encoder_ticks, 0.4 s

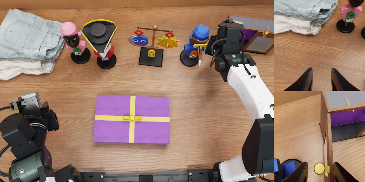R joints 2 97 68 -16 17 17, 464 -283 171, 69 -28 -67, -38 -92 0, 30. L joints 25 34 33 -34 12 8, 234 321 205, 81 15 -57, 19 -98 1, 22. Camera 34 33 899, 33 -1 -94, -2 -100 0
2071,3157,2826,1867,2243,2244,30,2336,2439,2425,1656,2179,2139,22

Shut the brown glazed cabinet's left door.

2071,3157,2826,1867,2243,2243,20,2336,2439,2425,1656,2179,2139,22
